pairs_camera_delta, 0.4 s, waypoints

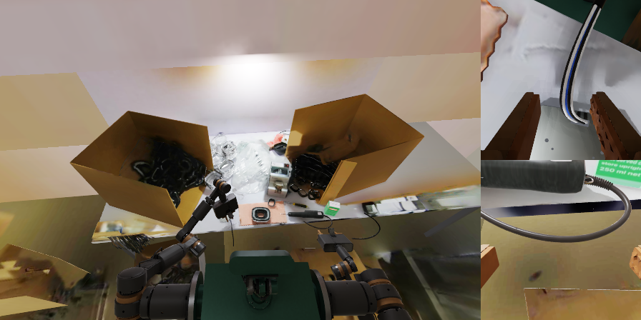R 482 405 1177, -1 -18 98, 100 -1 0, 72. L -64 351 1256, 20 83 52, -85 41 -33, 26. Camera 1204, -1 -66 -75

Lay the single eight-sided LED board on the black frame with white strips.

R: position x=+0 y=+0 z=+0 | L: position x=-1 y=+4 z=+4 rotation rx=-0.3 ry=-0.3 rz=+0.3 grip=-12
